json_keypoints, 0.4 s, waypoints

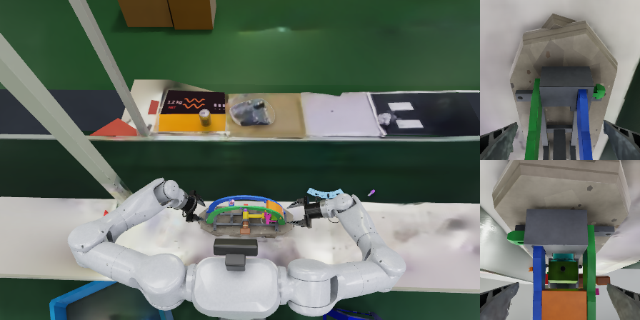R 349 -211 105, -1 87 -50, -100 -1 0, 65. L 347 170 119, 0 -50 -87, 100 1 -1, 65. Camera -124 -32 1317, 53 4 -85, 3 -100 -2
{"right": {"points": [350.0, -315.0, 165.0, 391.5, -210.4, 105.5, 306.7, -211.3, 105.4]}, "left": {"points": [347.2, 230.5, 222.9, 389.2, 170.7, 118.7, 304.0, 170.2, 119.4]}}

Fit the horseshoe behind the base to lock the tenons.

{"right": {"points": [350.0, -323.0, 169.1, 392.1, -218.6, 109.4, 306.6, -219.1, 109.5]}, "left": {"points": [345.3, 234.4, 231.0, 389.3, 175.0, 127.2, 303.7, 173.8, 126.9]}}
